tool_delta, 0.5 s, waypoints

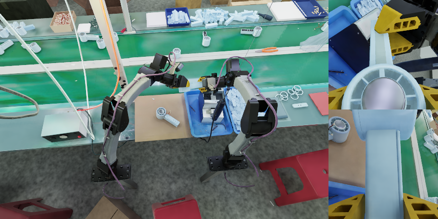R 181 756 569, -86 46 22, -12 -60 79, 31. L 94 730 548, 89 45 -5, 37 -78 -50, 59. Camera 962, -1 88 48, 100 2 0

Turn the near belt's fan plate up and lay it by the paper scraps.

R491532495470498454489 L520496502520516550489
